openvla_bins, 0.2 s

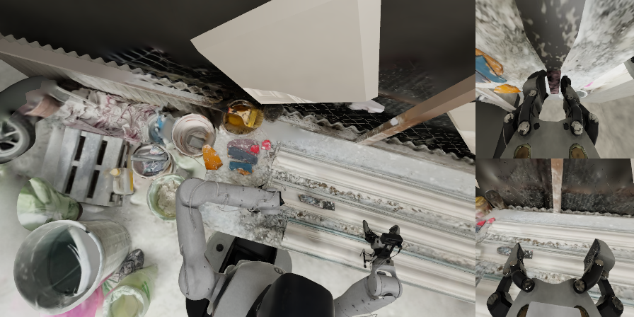R 584 260 1174, 14 -90 42, 99 14 -2, 120. L 59 210 1356, -27 17 95, 3 99 -17, 25. Camera 1438, 0 -15 -99

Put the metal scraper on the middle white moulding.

128 128 128 128 128 128 255 168 113 129 128 135 181 0
